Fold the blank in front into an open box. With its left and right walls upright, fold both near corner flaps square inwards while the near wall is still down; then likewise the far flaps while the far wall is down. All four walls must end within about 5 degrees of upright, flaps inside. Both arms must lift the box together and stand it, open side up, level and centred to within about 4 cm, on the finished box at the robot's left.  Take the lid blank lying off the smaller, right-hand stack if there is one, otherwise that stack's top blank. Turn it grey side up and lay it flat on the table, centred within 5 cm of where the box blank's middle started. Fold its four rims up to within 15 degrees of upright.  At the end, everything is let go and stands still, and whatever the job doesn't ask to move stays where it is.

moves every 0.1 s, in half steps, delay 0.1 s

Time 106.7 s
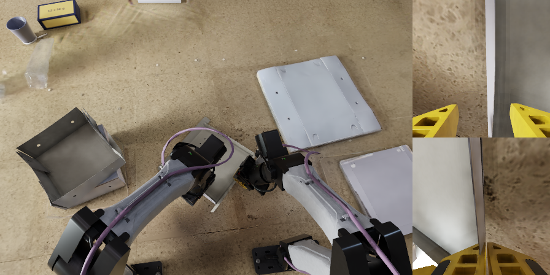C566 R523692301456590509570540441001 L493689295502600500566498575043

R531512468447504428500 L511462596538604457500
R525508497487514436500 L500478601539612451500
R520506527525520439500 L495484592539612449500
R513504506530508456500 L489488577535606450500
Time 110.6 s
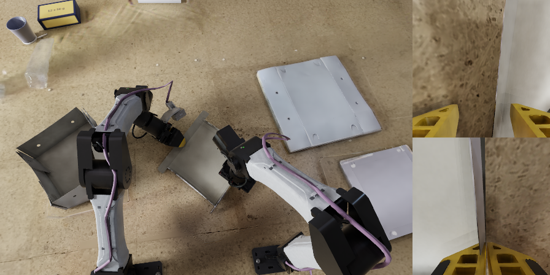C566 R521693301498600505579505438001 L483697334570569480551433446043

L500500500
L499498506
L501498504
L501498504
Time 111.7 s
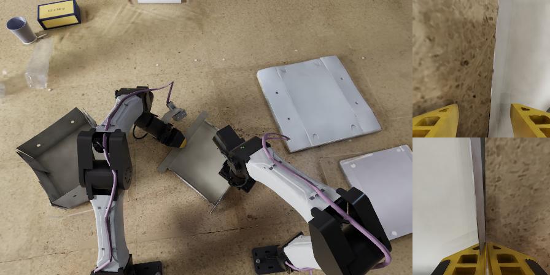C566 R521693301498600505579505438001 L484696334570569479550432446043

L523476507516502502500
L519476509516502502500
L513476508514502502500
L511476510512500502500
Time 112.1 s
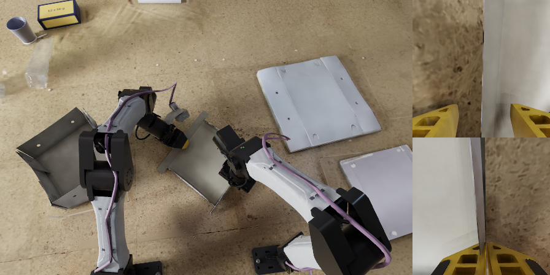C566 R521693301498600505579505438001 L486697333570569480550433444043

L509476509512500502500
L509476509512500502500
L509476509512502502500
L509476509512502502500
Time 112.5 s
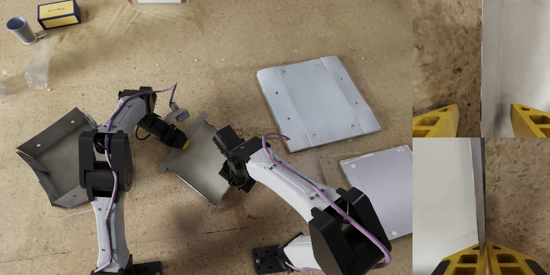C566 R521693301498600505579505438001 L486696333570569480550434444043

L505480509508500503500
L499486506506500503500
L495496503
L496504499
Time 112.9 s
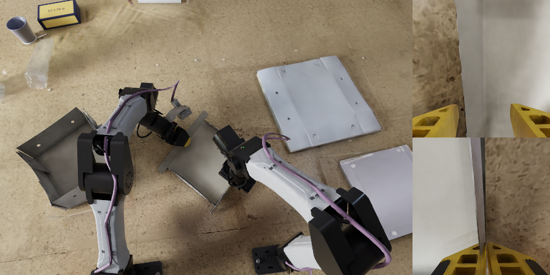C566 R521693301498600505579505438001 L487693334569570483550437440043

L496504499
L496504499
L498504500
hold
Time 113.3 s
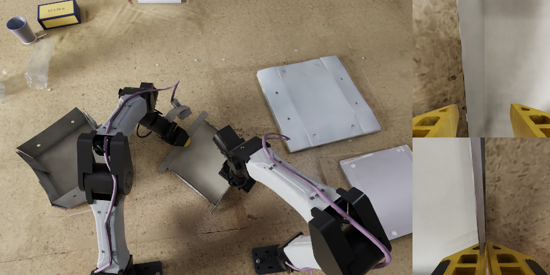C566 R521693301498600505579505438001 L487693334569571483550437440043

L500502500498500500460
L500502500498500500460
L500502500498500500478
hold
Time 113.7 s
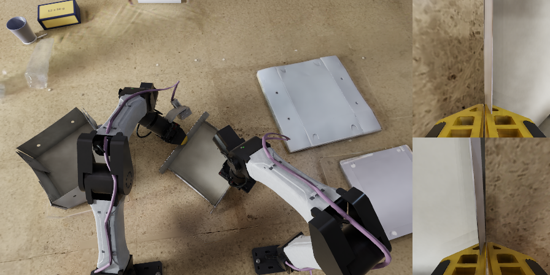C566 R521694300498600505579504438001 L487693334569571483550437440001

hold
hold
hold
L500504500
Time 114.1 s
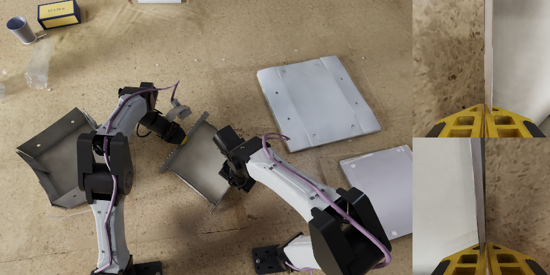C566 R521693301498600505579505438001 L487693334568571483550438440001

L500504498
L500506498
L502506498
L502506498
L500506498
L500506500
L500506500
L500504498
hold
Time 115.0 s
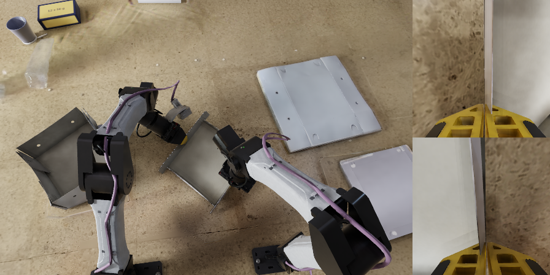C566 R521693301498600505579505438001 L487693334568571483550437440001

hold
hold
R500500500500500498540
R500500500502500498540
R502496498500500498529
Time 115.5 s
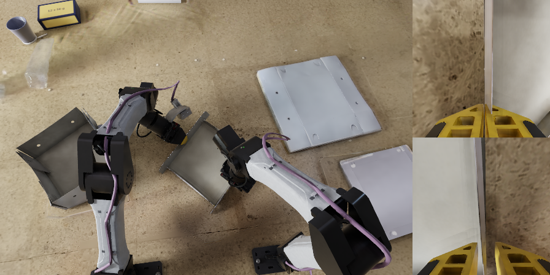C566 R521694301498600505579505438027 L487693334568571483550437440001

R505494497498500498505
R510468487495500495500 L500504502503498505500
R515444478491500493500 L497508506505496511500
R515420478491500493500 L487522522519488537500
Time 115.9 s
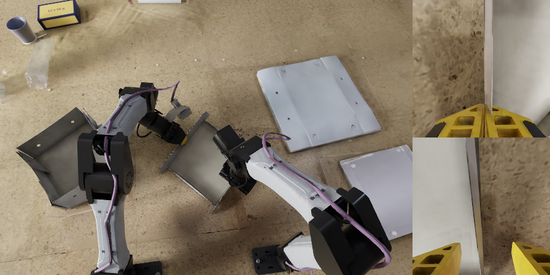C566 R522692300499600503579502438043 L487694334568571483551437441001

R517406476491500493500 L474530539533482565500
R505416493500500498500 L477526535542486578500
R495432509509500505500 L477518533545490583500
R495460507509500505500 L467514536547488585500
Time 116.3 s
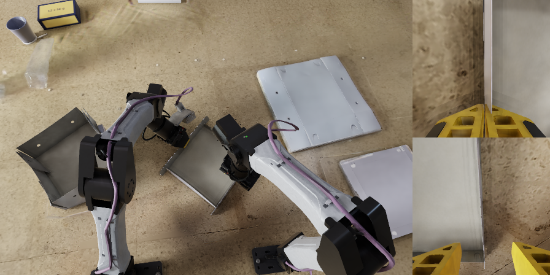C566 R521679301500600503579502438043 L488699333546588492569458440001

R500476502506500503500 L457510536548484589500
R502484498 L475506519535492565500
R500486500 L496502501522500541500
R500486502 L496502501513500524500
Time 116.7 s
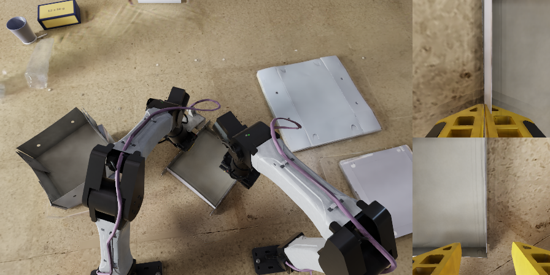C566 R521678301499600503579503438043 L488702333518598505576489436001

R500486502 L492504501508500515500
R500486502 L492502501507498511500
R500490500 L492502501507498509500
R500494500 L492502501505498509500
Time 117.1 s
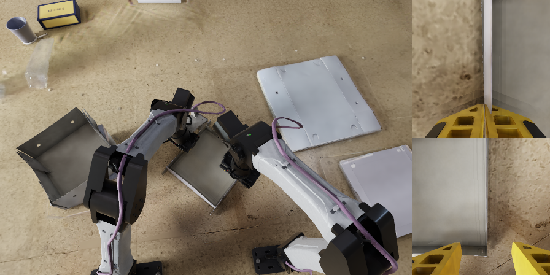C566 R521676301498600505579505438043 L488702334516598507576492436001

L492502501505498509500
L492502501505498509500
L492502501505498509500
L492502501505498507500
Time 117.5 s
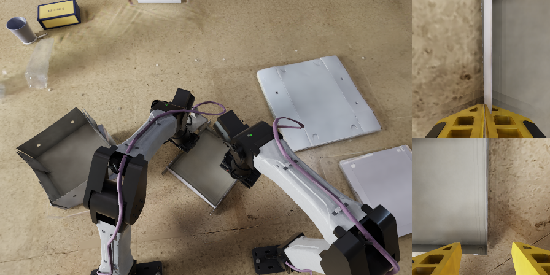C566 R521676301498600505579505438043 L488702334516598507576493436001

L494502501505498507500
L494502501503498506500
L494500501503498506500
L492500501503498506500
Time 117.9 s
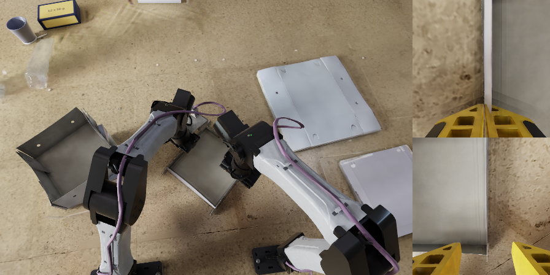C566 R521676301498600505579505438043 L488702334516598508576493435001

L492500501503498506540
L492500501503498506540
L494494503503498505529
L499484508504498503505
L497456495498500502500
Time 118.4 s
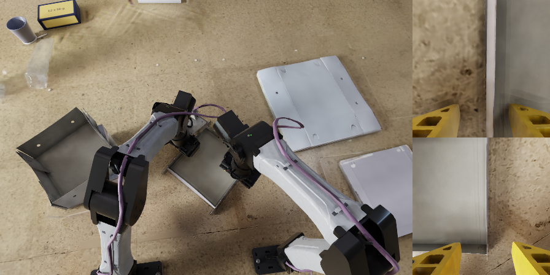C566 R521676301498600505579505438043 L487703333511599508577496436043

L492430483494500501500
L511388510517502482500
L529354540543502466500
L521356535545500466500
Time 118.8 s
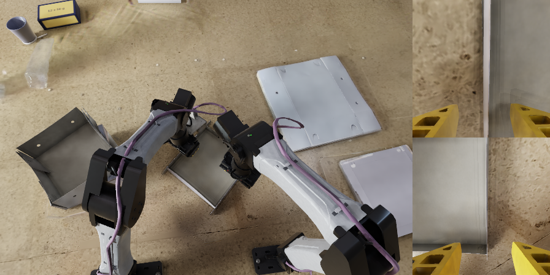C566 R521676301498600505579505438043 L487697331511599507577496436043

L508382517536500473500
L497434508521500483500
L495472503508500489500
L501486508505500493500
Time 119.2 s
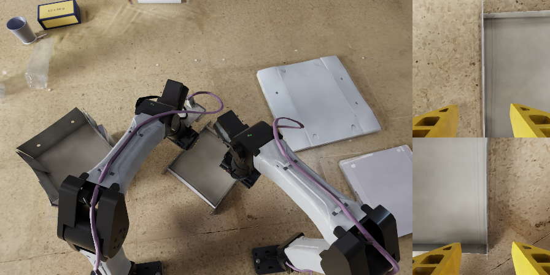C566 R521676301498600505579505438043 L488681333521595522577498436043

L505484511505502493500
L505484511505502493500
L505484511505502493500
L503484510505500493500
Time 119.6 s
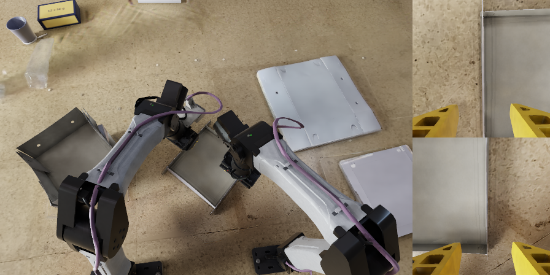C566 R521676301498600505579505438043 L488681333522595522577497436043

L503484510507500495500
L503486508506500497500
L503486506
L501488504
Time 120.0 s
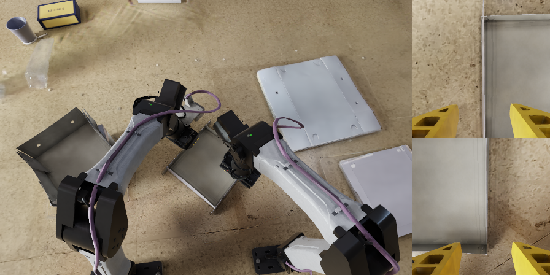C566 R521676301498600505579505438043 L488681334523594523577497436043

L502490502
L502492502
L500496500
L500498500
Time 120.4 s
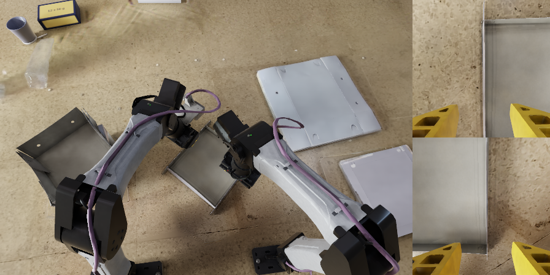C566 R521676301498600505579505438043 L488679334524594525577497436043

hold
hold
hold
hold
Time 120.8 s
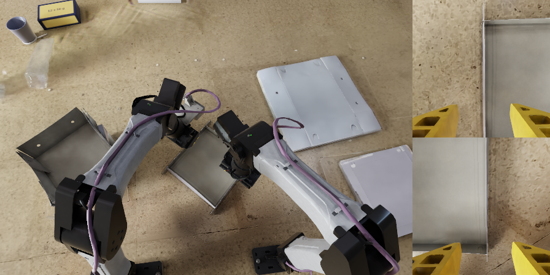C566 R521676301498600505579505438043 L488679334524594525577497436043

hold
hold
hold
hold
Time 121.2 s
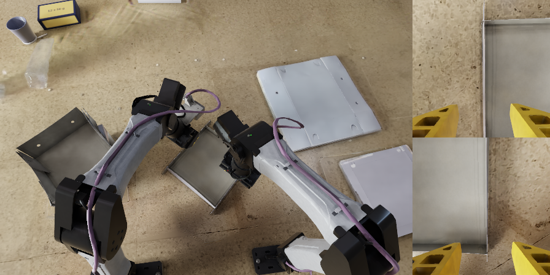C566 R521676301498600505579505438043 L488679334524594525577497436043

hold
hold
hold
hold
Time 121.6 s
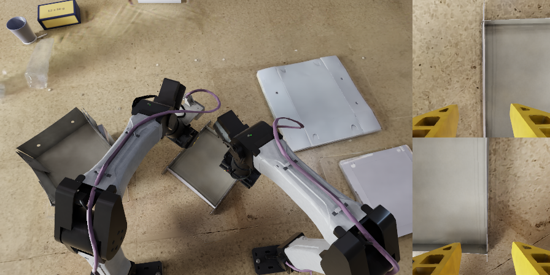C566 R521676301498600505579505438043 L488679334524594525577497436043

done
